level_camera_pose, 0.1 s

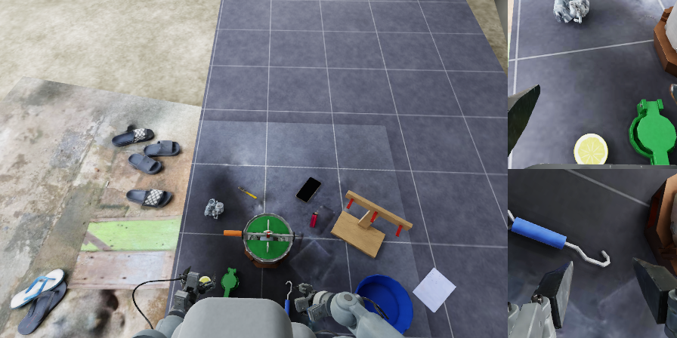R 158 1292 132, -42 87 25, -25 -37 89, 51. L -226 1227 220, 16 62 77, 98 0 -21, 101. Camera 1434, -1 87 49, 100 1 0
R539823283458587525475463589051 L444807305516562577598500479101

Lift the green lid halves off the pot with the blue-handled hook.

R537825281463592516452467581050
